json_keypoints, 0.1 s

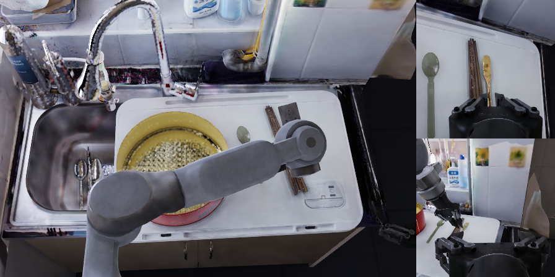R 421 -348 160, 93 24 -27, 25 -97 2, 102. L 607 -184 39, 44 -19 -88, 10 -96 26, 15. Camera 95 64 1095, 46 -2 -89, -5 -100 0
{"right": {"points": [309.4, -376.2, 192.2, 406.2, -288.9, 158.5, 436.7, -406.8, 161.0]}, "left": {"points": [554.1, -160.8, 144.7, 608.7, -200.2, 43.8, 605.2, -166.9, 34.9]}}

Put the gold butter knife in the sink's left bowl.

{"left": {"points": [555.6, -159.7, 135.5, 610.7, -198.3, 34.8, 607.1, -166.2, 26.1]}}
